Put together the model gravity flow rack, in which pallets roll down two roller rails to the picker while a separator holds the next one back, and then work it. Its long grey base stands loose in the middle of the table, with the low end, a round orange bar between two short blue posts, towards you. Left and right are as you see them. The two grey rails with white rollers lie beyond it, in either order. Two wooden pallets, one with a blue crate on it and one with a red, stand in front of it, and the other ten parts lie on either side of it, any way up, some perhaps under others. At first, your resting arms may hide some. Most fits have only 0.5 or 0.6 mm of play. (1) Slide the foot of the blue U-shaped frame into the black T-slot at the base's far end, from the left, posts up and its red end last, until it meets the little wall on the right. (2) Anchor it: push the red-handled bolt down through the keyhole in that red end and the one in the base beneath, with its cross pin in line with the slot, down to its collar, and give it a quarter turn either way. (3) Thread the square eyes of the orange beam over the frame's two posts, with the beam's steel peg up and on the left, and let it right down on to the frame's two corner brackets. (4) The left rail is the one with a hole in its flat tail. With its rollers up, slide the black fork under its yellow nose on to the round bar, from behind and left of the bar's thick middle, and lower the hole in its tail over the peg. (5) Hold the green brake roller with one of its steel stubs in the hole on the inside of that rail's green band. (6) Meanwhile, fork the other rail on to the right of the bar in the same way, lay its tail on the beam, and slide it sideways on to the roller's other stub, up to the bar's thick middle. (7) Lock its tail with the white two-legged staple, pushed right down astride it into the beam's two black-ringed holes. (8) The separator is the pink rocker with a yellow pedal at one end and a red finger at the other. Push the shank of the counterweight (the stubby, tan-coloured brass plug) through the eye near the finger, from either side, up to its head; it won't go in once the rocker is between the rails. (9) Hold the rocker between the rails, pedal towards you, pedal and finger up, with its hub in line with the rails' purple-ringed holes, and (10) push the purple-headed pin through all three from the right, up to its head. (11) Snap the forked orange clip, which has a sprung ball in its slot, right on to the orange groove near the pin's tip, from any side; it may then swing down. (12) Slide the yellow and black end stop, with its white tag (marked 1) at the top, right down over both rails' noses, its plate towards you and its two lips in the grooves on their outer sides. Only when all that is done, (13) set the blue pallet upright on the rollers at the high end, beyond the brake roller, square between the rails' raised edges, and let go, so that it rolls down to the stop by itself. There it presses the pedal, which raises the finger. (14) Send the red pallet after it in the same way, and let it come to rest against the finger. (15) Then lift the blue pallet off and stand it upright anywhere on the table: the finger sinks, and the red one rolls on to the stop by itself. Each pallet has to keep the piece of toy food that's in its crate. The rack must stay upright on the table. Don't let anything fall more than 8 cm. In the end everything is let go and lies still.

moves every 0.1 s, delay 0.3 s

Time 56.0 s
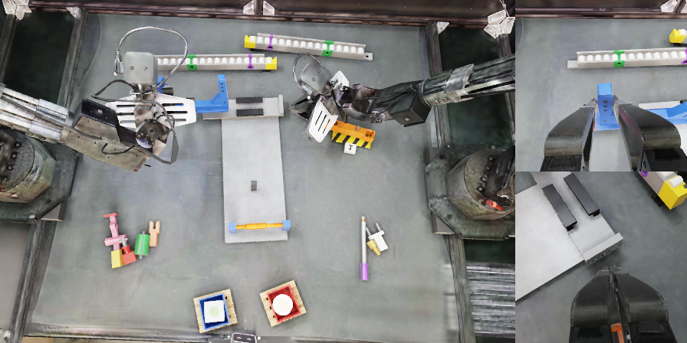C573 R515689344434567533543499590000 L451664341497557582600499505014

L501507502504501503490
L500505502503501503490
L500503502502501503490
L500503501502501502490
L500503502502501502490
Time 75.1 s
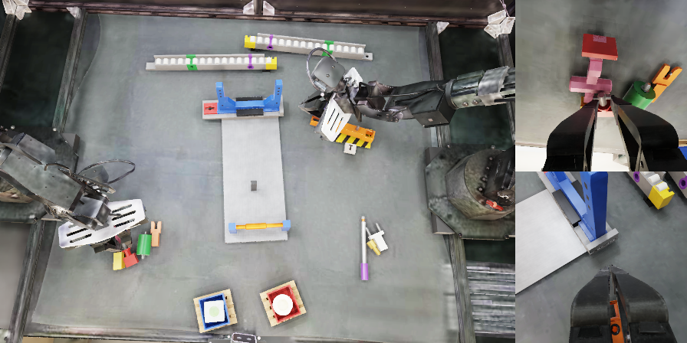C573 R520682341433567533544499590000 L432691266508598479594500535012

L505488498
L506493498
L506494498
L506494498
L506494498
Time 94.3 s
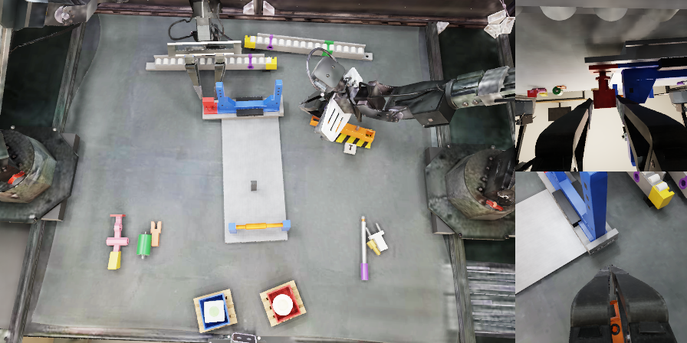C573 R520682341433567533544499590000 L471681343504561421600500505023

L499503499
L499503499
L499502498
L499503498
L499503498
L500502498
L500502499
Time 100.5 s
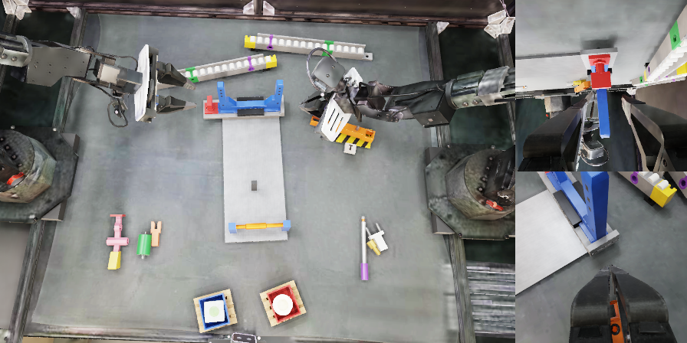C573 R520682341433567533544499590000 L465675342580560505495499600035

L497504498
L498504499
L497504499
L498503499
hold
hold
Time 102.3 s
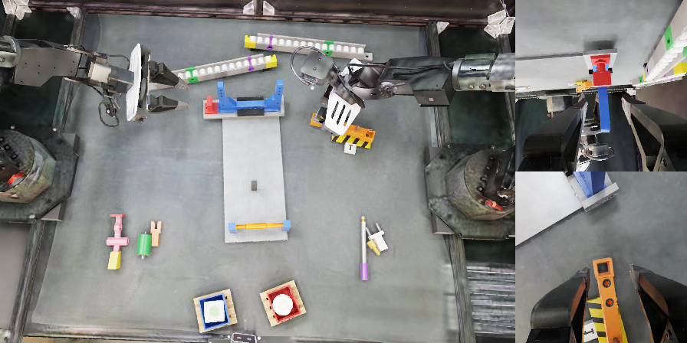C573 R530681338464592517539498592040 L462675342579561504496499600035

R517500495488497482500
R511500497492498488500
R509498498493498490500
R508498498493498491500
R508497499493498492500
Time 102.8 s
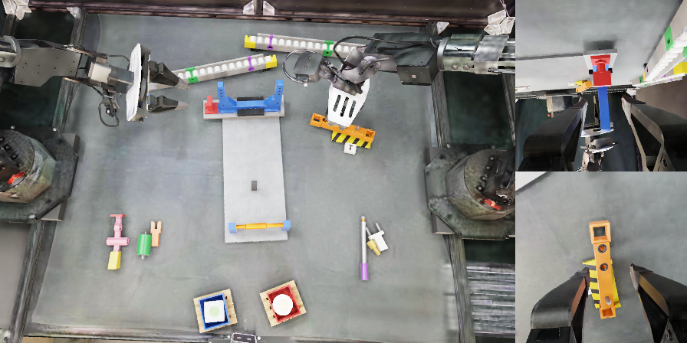C573 R538681335491600501534503594040 L462675342579561504496499600035

R507497499494499493500
R506499499494499493500
R506500498494499494500
R506501499494499494500
R504501500496499496500
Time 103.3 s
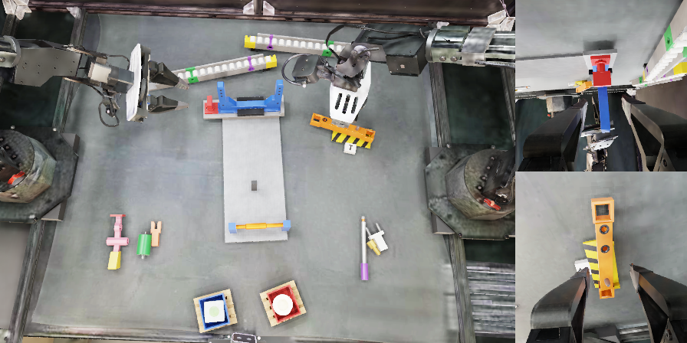C573 R542680333504600491531508595040 L462675342579561504496499600035

hold
R499499502
R498499502
R498499502
hold
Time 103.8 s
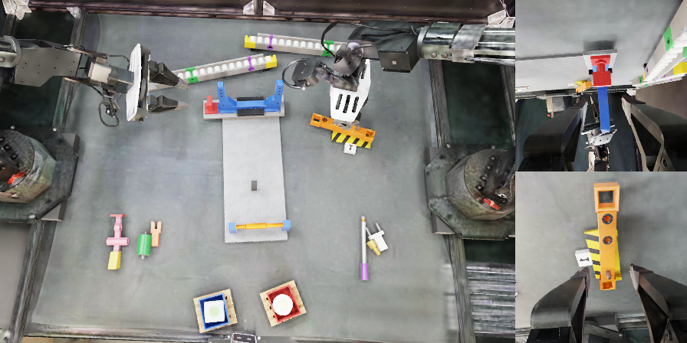C573 R544681332510598485530511595040 L462675342579561504496499600035

hold
hold
hold
hold
hold
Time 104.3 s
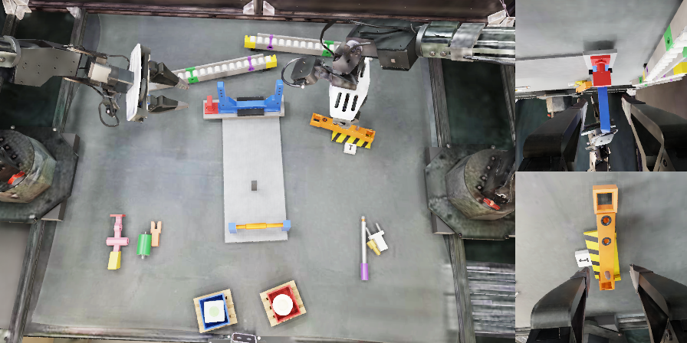C573 R544680332510598485530511595040 L462675342579561504496499600035

R501508499
R501515499498500500500
R501516498
R505516497
R506515496
R506514495
R505510496
R505509495
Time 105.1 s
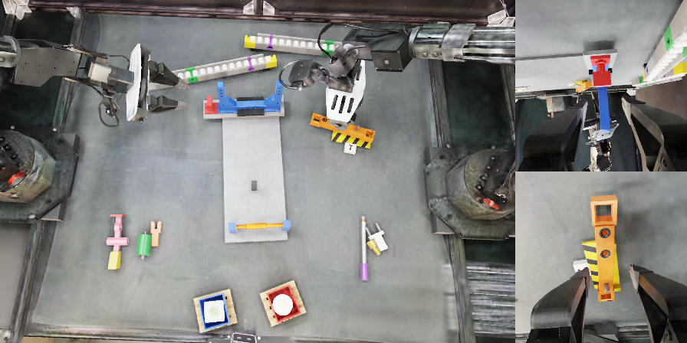C573 R543685333509598484530513594040 L462675342579561504496499600035

R505509495
R506511495
R506511494
R505508495
R505506495
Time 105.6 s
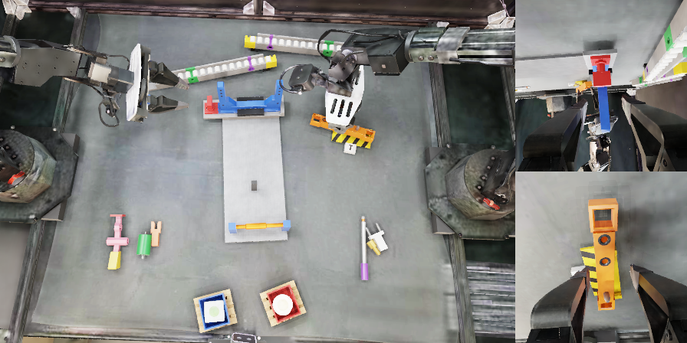C573 R543688333509598484531513594040 L462675342579561504496499600035

R505504495
R505503496
R505503496
R505503496
R504503497
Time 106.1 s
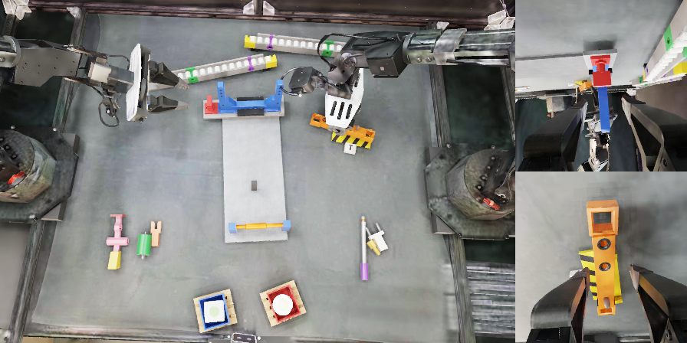C573 R543690333509598484531513594040 L462675342579561504496499600035

R502501498
hold
hold
hold
hold
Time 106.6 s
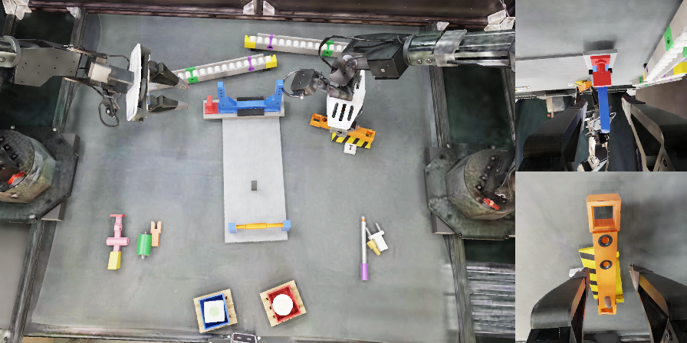C573 R545690332510598483531513594040 L462675342579561504496499600035

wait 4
R500500500500500500461
R500500500500500500461
R500500500500500501475
R500500500500500501484
R500500500500500500484
R499499500500500501484
hold
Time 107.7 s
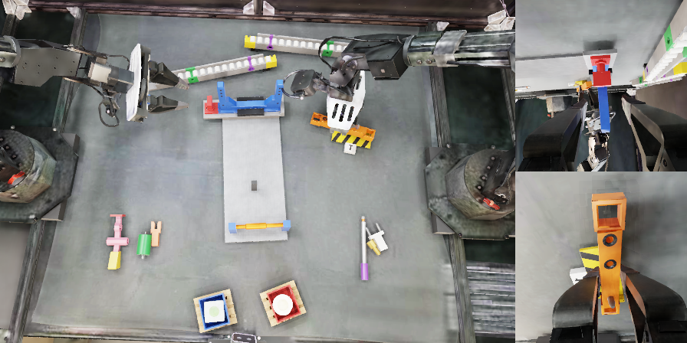C573 R545691331510598483531513594018 L462675342579561504496499600035

hold
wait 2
R499491501
R500482500
R500475501
R497472503
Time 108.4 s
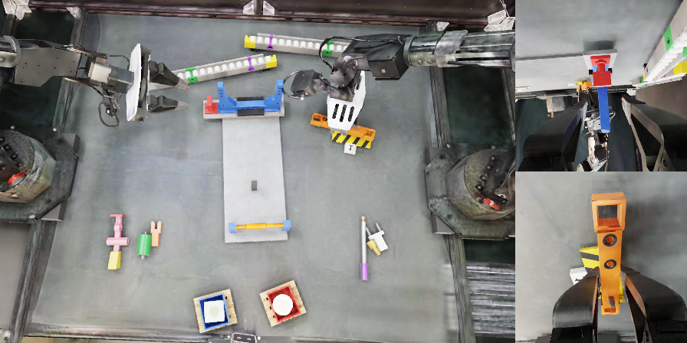C573 R545690331510598483530513594018 L462675342579561504496499600035

R495479505
R495488505
R496493505
R495494505
R495494505
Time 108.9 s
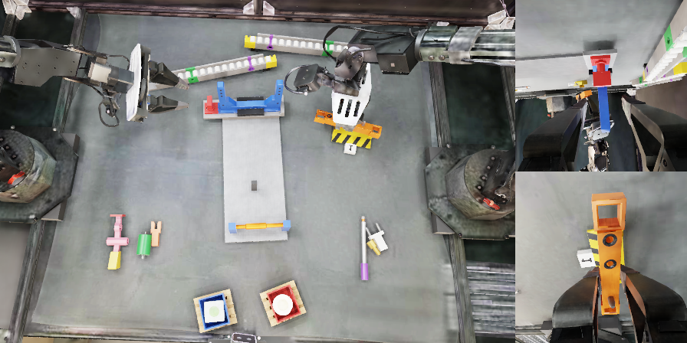C573 R546684330511598481530515594018 L462675342579561504496499600035

R496494505
R497496504
R498497503
R499499502
hold
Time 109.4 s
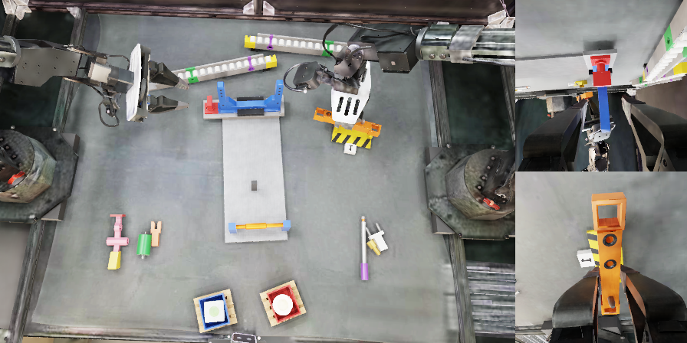C573 R545682331510598482530514594018 L462675342579561504496499600035

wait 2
R497493501500506499490 L500498499503504500500
R493487501500511499490 L498498499506508501500
R489482502500517499490 L496495499510513502500
R486481502500520499490 L496491500514516502500
R485483503499522499490 L497489500515517502500
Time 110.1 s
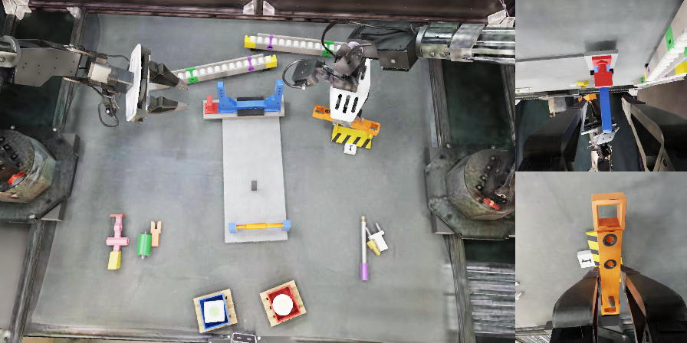C573 R544681331510598483534513593018 L461675341579562503498497600035

R485485503499522499490 L498489500515518502500
R485488503499522499490 L497490500516518503500
R485490503499522499490 L497489500516518503500
R485491503499522498490 L498489500516518502500
R485492503499522497490 L498489501516518502500
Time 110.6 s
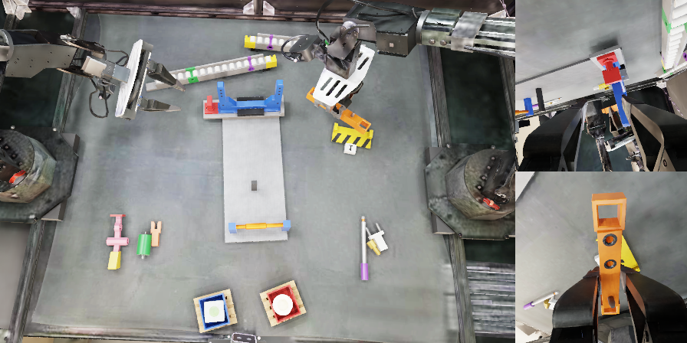C573 R538673333505598481563512577018 L459674339576565496523480595035

R485492503498522498490 L497490501516518502500
R485491502498522498490 L497489501516518503500
R484491503499522498490 L496489501516518503500
R484491504499522498490 L497489501516519502500
R484492503499521498490 L498489500516519502500
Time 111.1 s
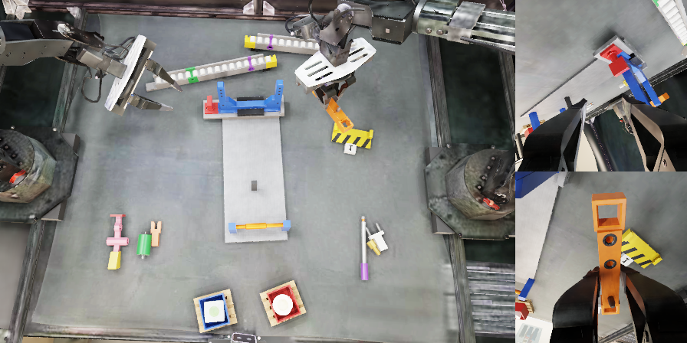C573 R531667334500598480586511549018 L457671338570570490548463579035

R484492502499521498490 L497490500516518502500
R484491502499521498490 L498488500516519502500
R483491501499521498490 L499489499516519502500
R482493501499521498490 L499489499516519502500
R483495500499521498490 L499489499517520502500
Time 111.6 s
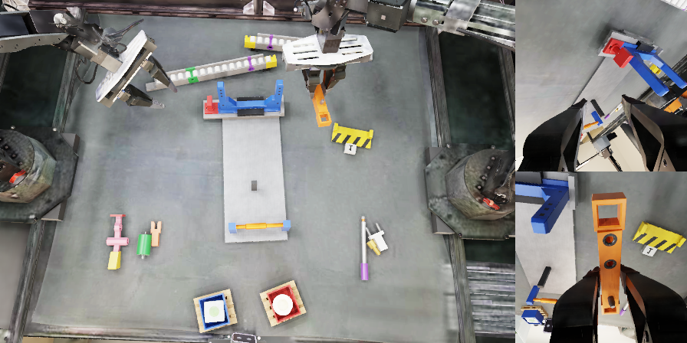C573 R525662336495598480598509518018 L454669337564576487567453558035

R483498500499520498490 L498489499517520502500
R483501500499520498490 L499488500517519502500
R482503500499521498490 L499488500516519502500
R482503500499521498490 L499489500516519502500
R482503501500520498490 L499489499516519502500
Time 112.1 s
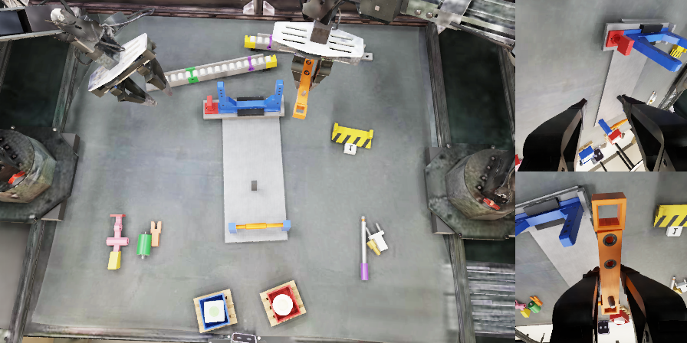C573 R518657339490598483597506478018 L451666335556582487582447522035

R483504501500520498490 L499488499516519502500
R482504500500520498490 L499488500517520502500
R483504501500521498490 L499488500517520502500
R482504501500521498490 L499489500516519502500
R483504501500521498490 L500488500516519502500
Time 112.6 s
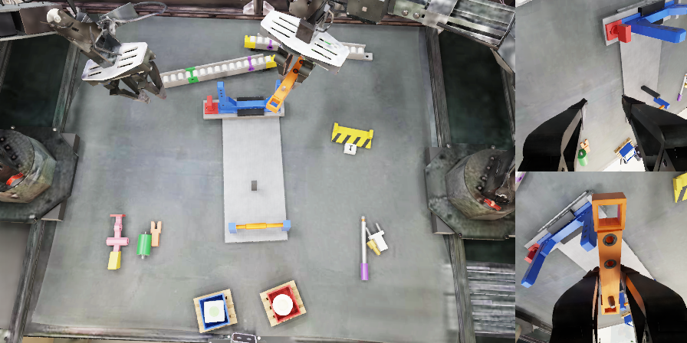C573 R511657340486598486583504445018 L449664334549587491586451488035

R483504501500520498490 L500488500516519502500
R483504501500520498490 L500488500516519501500
R483504500500520498490 L500487500516519501500
R483505501500520498490 L500488500516519502500
R483505501500520498490 L500487500516519502500
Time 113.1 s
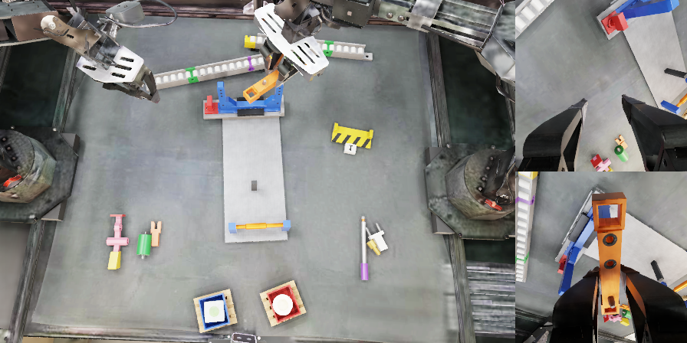C573 R505657342484598491558502419018 L446661333542591497580461455035

R483504501500520498490 L500488500516520502500
R484506500500519498490 L501488500515519501500
R486506499500516498490 L501488501514516501500
R488506498500512498490 L501490501511513500500
R491507498500509498490 L502491500510512500500
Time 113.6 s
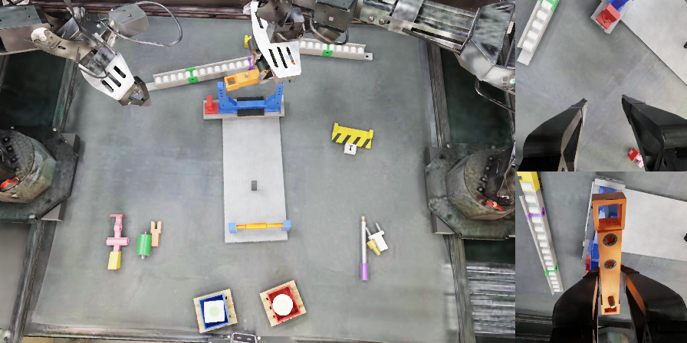C573 R498657343484599496527501404018 L444658332538592505565477428035

R493509498500507498490 L501492500510511501500
R493510498500507498490 L501493500510512501500
R494508497500504499490 L501495500507509500500
R497506497 L501495500507509500500
R498503497 L500495500508510501500
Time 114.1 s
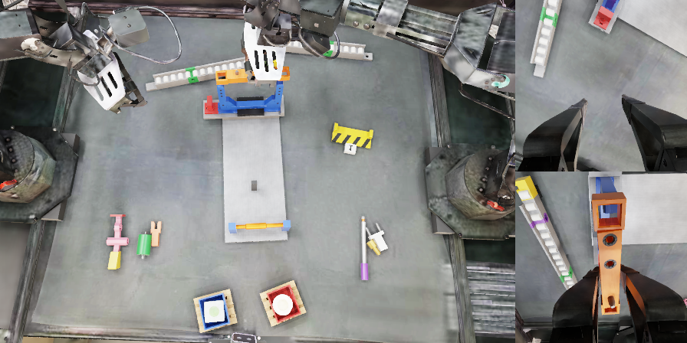C573 R494659344485599499507500400018 L443656331537592512551491414035

R498504496 L501496498506508501500
R499504497 L501498499503504500500
R499504497 L502499500
R499503497 L502499501
R499502498 L502499501
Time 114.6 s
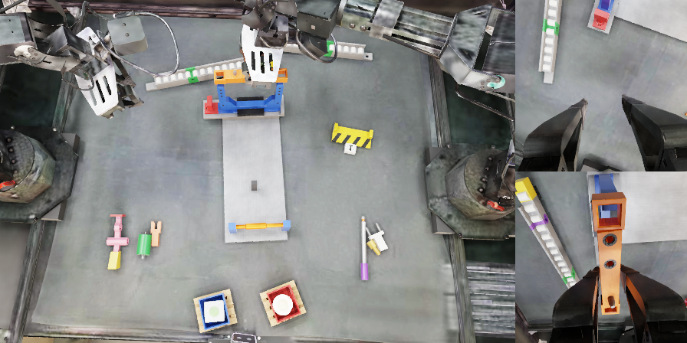C573 R493660344485599500504500400018 L443654331538591516542498409035

L502499501
L502499500
hold
hold
hold
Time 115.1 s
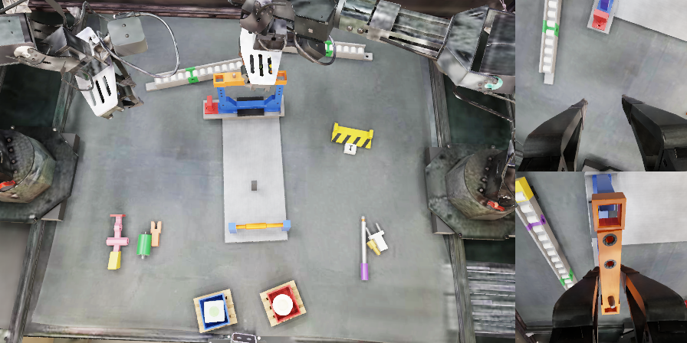C573 R493661344486599499505500400018 L443654331538591516540499409035

R501502500
R502505500500501499490
R502504500
R503504499
R503504499
R503504499
R503504499
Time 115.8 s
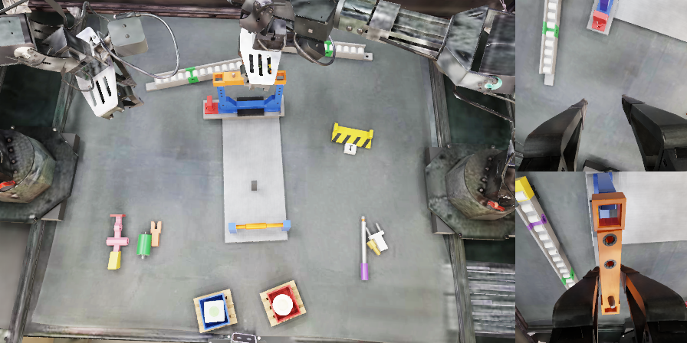C573 R493661344486599500504501400018 L443654331538591516540499408035

R503504499
R503503499
R502502499
hold
hold
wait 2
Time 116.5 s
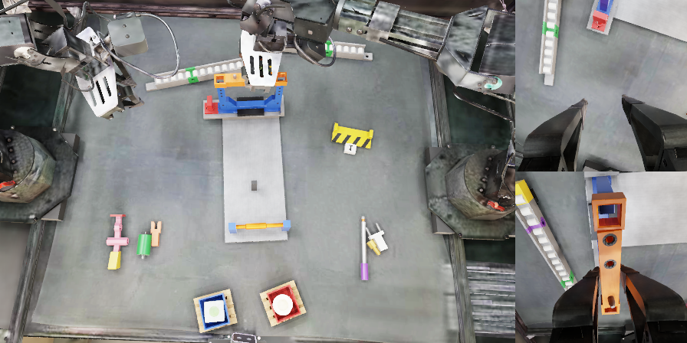C573 R493662344487599500504500400018 L443654331538591516540499408035

hold
R499501500
R499504500
R499507500
R499508500
R500510500
R500510500
R500508500
R500506500
R501504500
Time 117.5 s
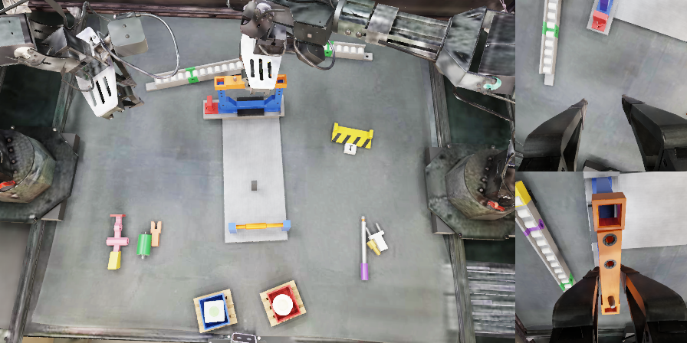C573 R493664343487599500504500400018 L443654331538591516540499408035

R501503500
R500503500
hold
hold
hold
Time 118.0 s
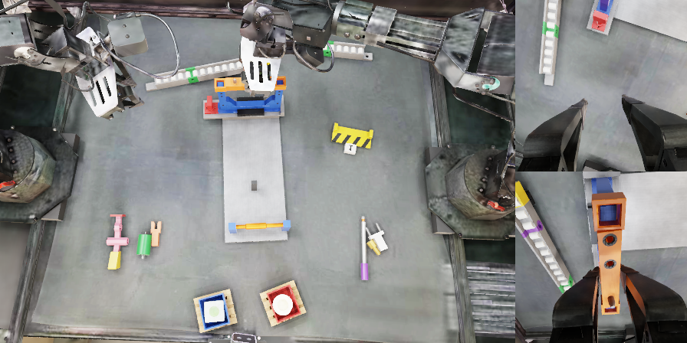C573 R493666343486599500504500400018 L443654331538591516540499408035

hold
R500507500
R500515500
R500521500
R500520500
R500515499
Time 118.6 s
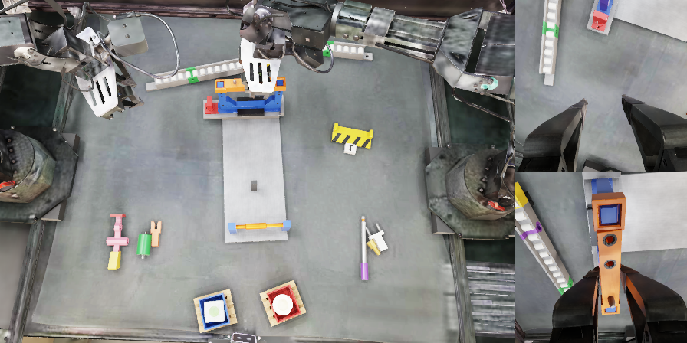C573 R493667343487599500504500400018 L443654331538591516540499408035

R500512499
R500511499
R500511499
R500510499
R501509500
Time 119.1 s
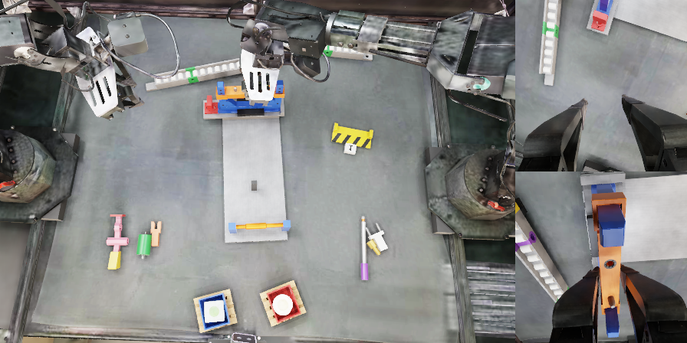C573 R493674344487599500504500400018 L443654331538591516540499408035

R501508500
R501508499
R501506500
R501503500
R501503500
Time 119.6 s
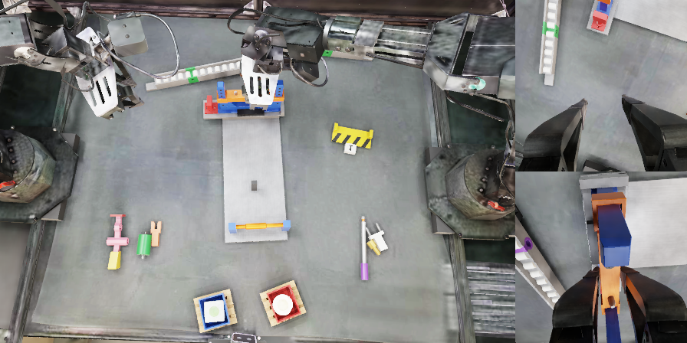C573 R493678344487599500504501400018 L443654331538591516540499408035

R501503499
R501503500
R501503500
R501503499
R501503500
R501502499
R500502499
R501502500
R501502500
R500502499
R500502499
R500502499
R501502499
R501501500500500500514
R500499500500500500514
R500499501500500500511
R499495501
R498494501
R498494501
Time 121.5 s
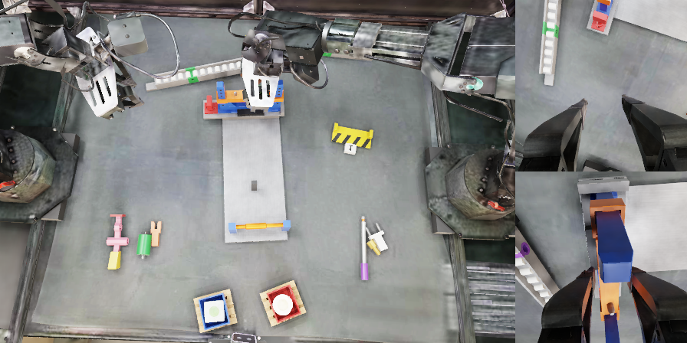C573 R493680343488599500504500400029 L443654331538591516540499408035

R498494500
R498494501
R499487501
R500481501
R500474501
R499468503502500503500
R499466503502500503500
R499466503501500503500
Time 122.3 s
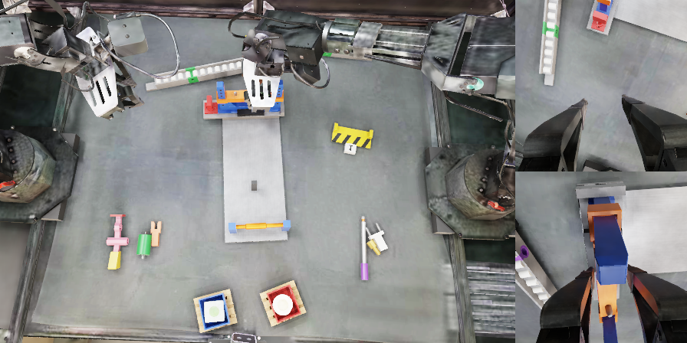C573 R494679343489599499504499400030 L443654331538591516540499408035

R498473503501501503500
R498482503501501503500
R498488504
R498488504
R498488504
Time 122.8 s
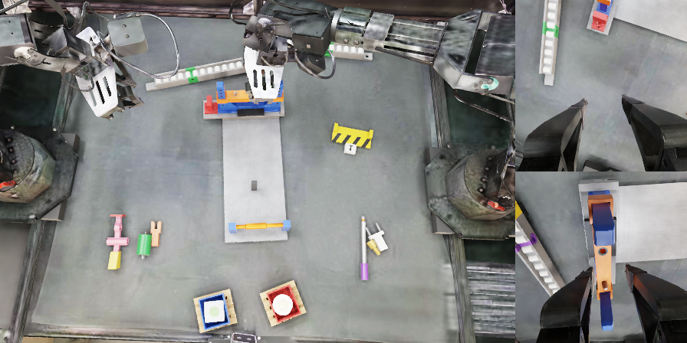C573 R495671342489599499505499400030 L443654331538591516540499408035

R498489504
R498492503
R499495503
R499497502
R500499502
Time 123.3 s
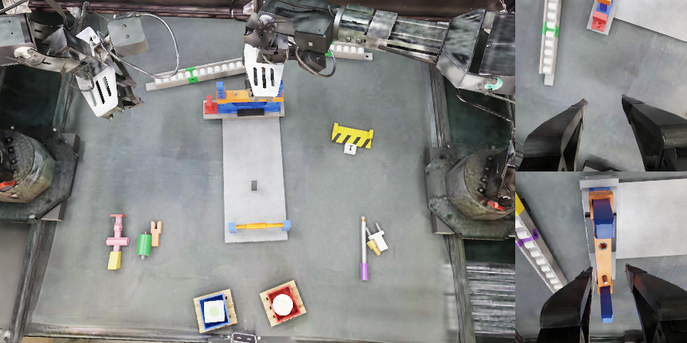C573 R495669343487599499505500400030 L443654331538591516540499408035

hold
hold
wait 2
R507489509500501501513
R513478517500501502513
R521477527500502503507
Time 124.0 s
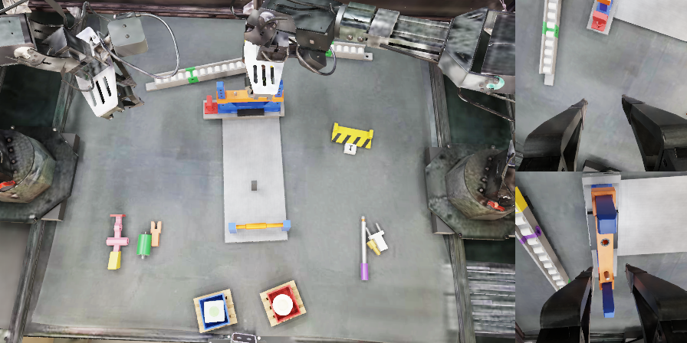C573 R494668343486599500504501400030 L443654331538591516540499408035

R525483531500502503500
R527489531500502503500
R519498518
R519509517499501501500
R521518519499501501500
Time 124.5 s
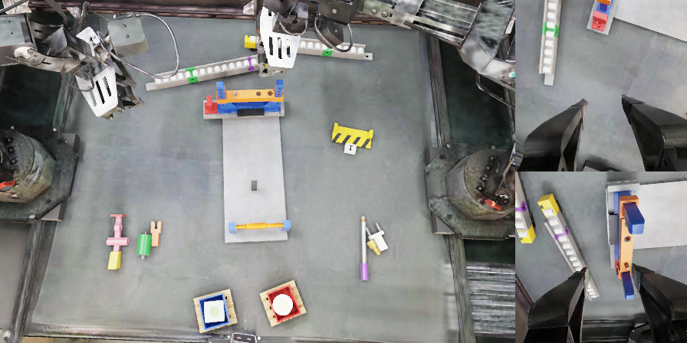C573 R500659351482598501502501400043 L443654331538591516540499408035

R525523525499502501500
R521519521
R520522518499501501500
R520524518499500502500
R523528523499501502500
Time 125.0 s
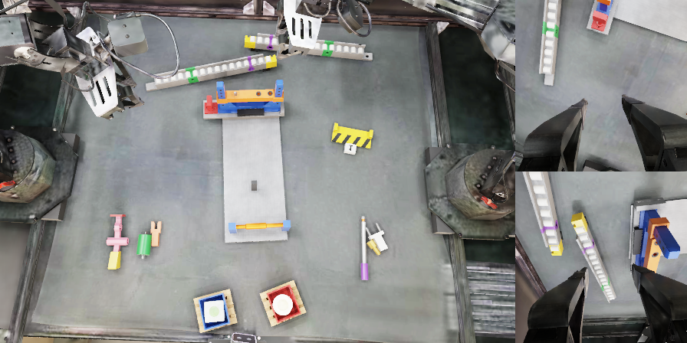C573 R508660362477597502498502400043 L443654331538591516540499408035

R520523518
R519524517498502501500
R518526515
R518528515498501500500
R518530514
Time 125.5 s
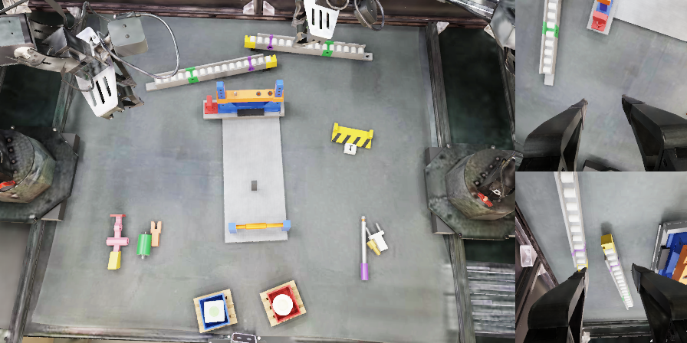C573 R517667373472596504495502400043 L443654331538591516540499408035

R513526507
R510525504497500499500
R509524502497500499500
R510523502497500499500
R510523502497500498500
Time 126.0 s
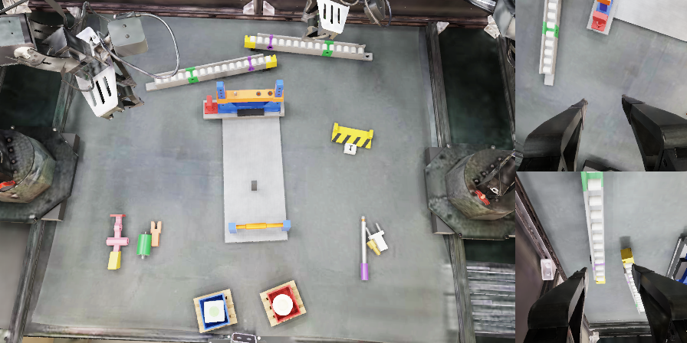C573 R523671380469595505493503400043 L443654331538591516540499408035

R509522501497499498500
R508521501497499498500
R508521501497500498500
R508520500497500498500
R507519498497499498500
